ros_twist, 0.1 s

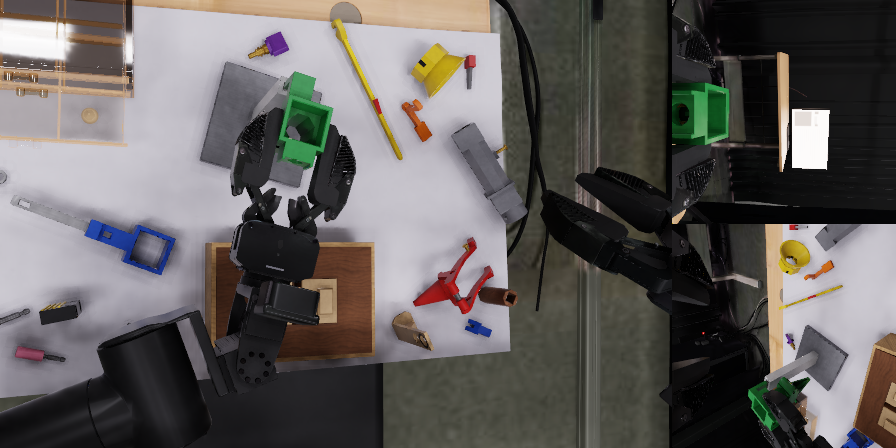R 345 -195 371, 57 43 -70, -34 90 28, 49. L 420 37 250, 97 -24 0, -24 -97 1, 48. Camera 292 202 876, 4 -30 -95, -1 -95 30

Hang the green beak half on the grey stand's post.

right_twist: {linear: {x: 0.000, y: 0.000, z: 0.000}, angular: {x: 0.00, y: 0.00, z: 0.00}}
right_gripper: {position: 0.049}
left_twist: {linear: {x: -0.004, y: -0.009, z: -0.010}, angular: {x: 0.00, y: 0.00, z: 0.00}}
left_gripper: {position: 0.004}
